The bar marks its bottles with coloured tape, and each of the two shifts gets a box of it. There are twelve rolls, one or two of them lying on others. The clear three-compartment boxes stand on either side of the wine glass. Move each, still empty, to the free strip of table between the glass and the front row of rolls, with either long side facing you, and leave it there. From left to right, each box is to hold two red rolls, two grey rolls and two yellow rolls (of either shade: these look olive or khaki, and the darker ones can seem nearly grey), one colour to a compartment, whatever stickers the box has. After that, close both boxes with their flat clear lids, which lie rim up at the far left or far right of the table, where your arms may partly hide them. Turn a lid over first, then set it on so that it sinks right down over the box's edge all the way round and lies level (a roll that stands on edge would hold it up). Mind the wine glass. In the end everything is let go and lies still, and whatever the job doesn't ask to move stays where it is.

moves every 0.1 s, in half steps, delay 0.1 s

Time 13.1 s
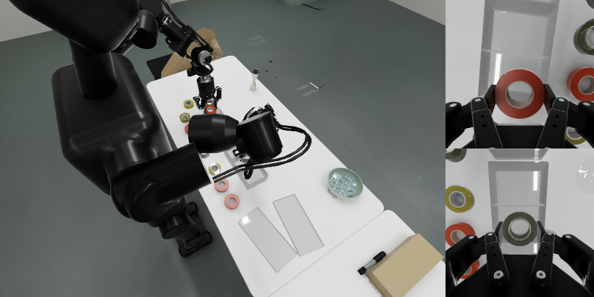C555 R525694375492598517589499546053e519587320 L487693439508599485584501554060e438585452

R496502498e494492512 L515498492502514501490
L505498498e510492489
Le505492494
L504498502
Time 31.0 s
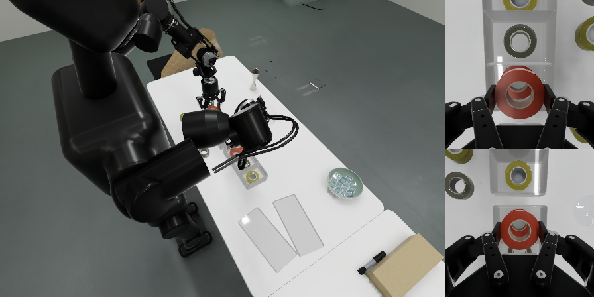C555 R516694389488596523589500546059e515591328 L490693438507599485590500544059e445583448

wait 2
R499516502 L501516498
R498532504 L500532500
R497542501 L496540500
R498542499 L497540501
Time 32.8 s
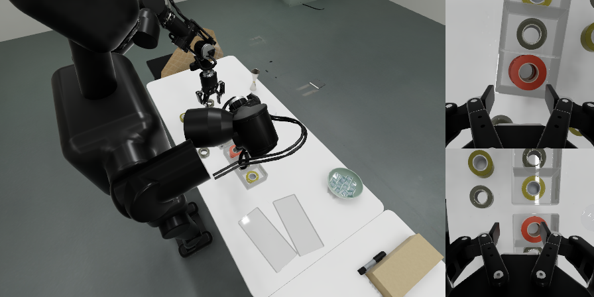C555 R504687389486595528589499546066e517587323 L490689445510598486580500560066e442580449

R386552499511498508500e497542523 L480536573501450503500
R402586514512496511500e491576538 L482544574499450502500
R432588514507498508500 L484550570500450500500
R454572514505500507500 L481554571502450501500
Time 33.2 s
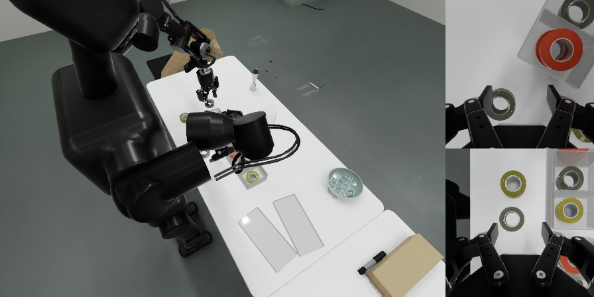C555 R483697391482591537588499547070e517595326 L487696459514599490553501585069e438586453

R480540508 L483544554501462503500
R493514501 L486534540499472502500
L495518518500486500500
Re503508495 L495506506
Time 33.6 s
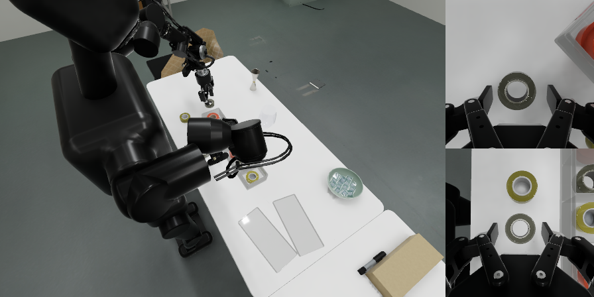C555 R479704392479590538588500547070e516603328 L485704469516599494531501595069e437593454

Re503508495
hold
hold
hold
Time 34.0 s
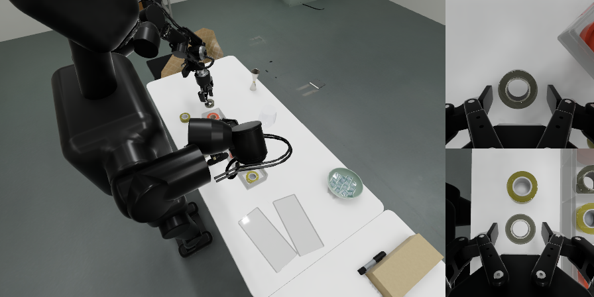C555 R479704392479590538588500547070e516604328 L484704469516599495530501595069e437594454

R502514501 L502514501
R502528501 L502528501
R496528498 L498530499
R495522497 L496522498
R496512498500498500460 L499512497500500500460
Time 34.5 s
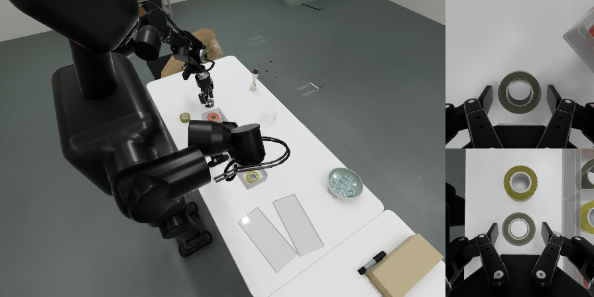C555 R480708392480590538589500546070e515606328 L485708470516599495530500595069e438597454

R498504499500498500460e502514492 L501504498500500500460
R500500500500500500460e502512492 L501502498500500500460
R498502499500502500460 L500498500500500500460
R498502499500500500460 L498498499500500500460
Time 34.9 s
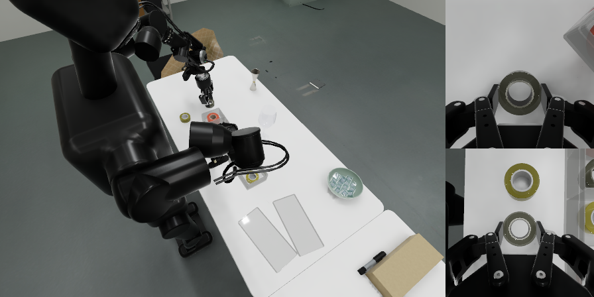C555 R480709392480590538588500547053e516608327 L485709469516599495530500595053e438598454

R498500499500500500460 L497498501500500500460
R498470499 L499466502
R500438500 L500434500
R530418495 L511418474500516500490
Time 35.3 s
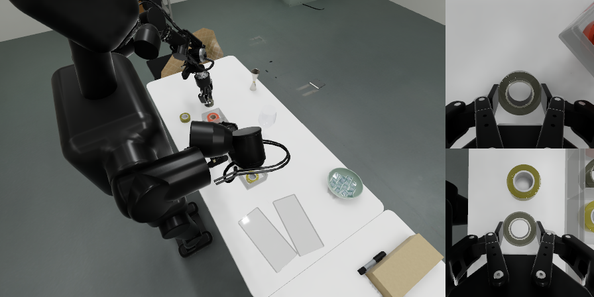C555 R479706391479590538588501547053e516606326 L484704469515599495530501596053e437594454

R558414485 L519418442500530500490
R591444473 L530448412499542497490
R607476468 L531480397501550498490
R618496460 L531498385500556500490
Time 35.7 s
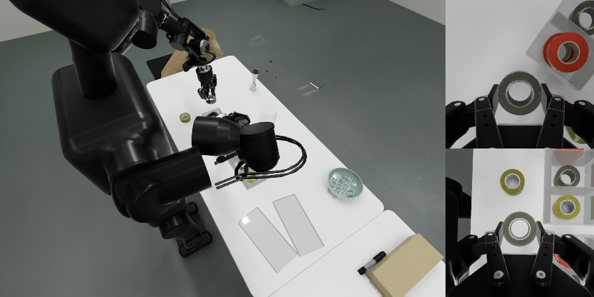C555 R490693387478590538588501548053e520594318 L488692456514599492551500586053e437583452

R618498460 L534500387498556499490e539500473
R617498462 L532500388499554502490e541506469
R615498461 L532502386499552502490
R593500469 L525502409498542499490
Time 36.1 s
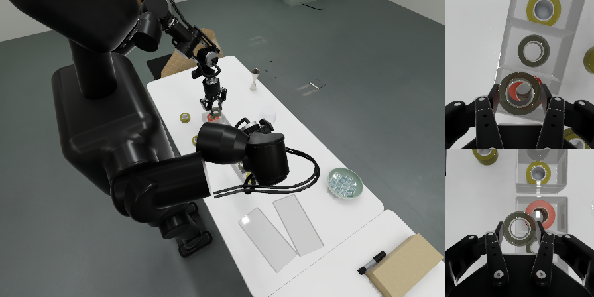C555 R513693379479590538588501548053e523592309 L494692433509599487580501560053e445583447

R568502477 L518500435498532499490
R532502490 L507500470500516500490
R513502496 L506500489
hold
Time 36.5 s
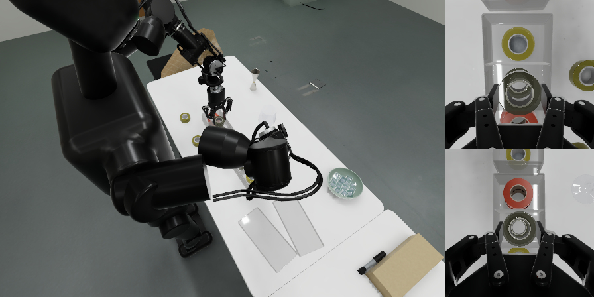C555 R524693375480590538588500547053e523592306 L497692422507599484590501544053e451583441

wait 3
R500516500 L500516500
R500532500 L500532500
R496542498 L496544500
R496544498 L496548500
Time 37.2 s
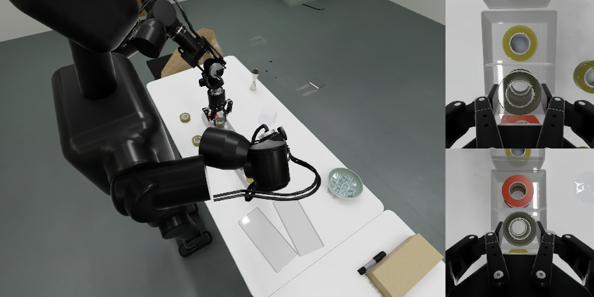C555 R524697375480590539588499547053e523595307 L498696422507599485590500544053e452586441

R498536499 L496540500
R497526501 L497530501
R499514502500498500514 L500516500502500501514
R497506501500498500509 L498508499502500501508
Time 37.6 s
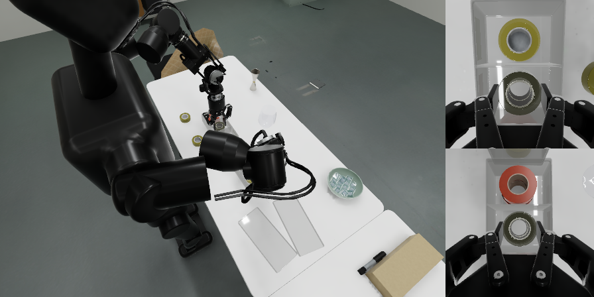C555 R524703375480590538588500547053e523599309 L497703422507599485590500544054e453591441

R502480501500500500506 L502480501500500500506
R504458502e499462502 L503456504
R506428505e498442495 L506430505e490440497
R504412505 L504414500e485430494
